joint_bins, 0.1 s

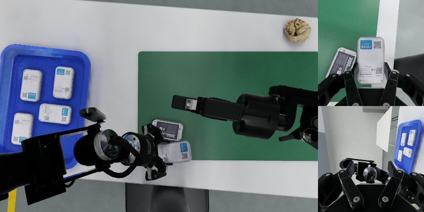R joints 44 -31 10 77 -48 28 35, 320 7 317, 14 99 -7, 1 -7 -100, 76. L joints -51 14 10 -84 -62 29 15, 179 8 94, -21 -56 -80, -93 -14 35, 59. Camera 307 31 695, 1 1 -100, 4 -100 -1

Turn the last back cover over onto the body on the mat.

128 128 128 128 128 128 128 220 123 123 135 132 131 126 125 154
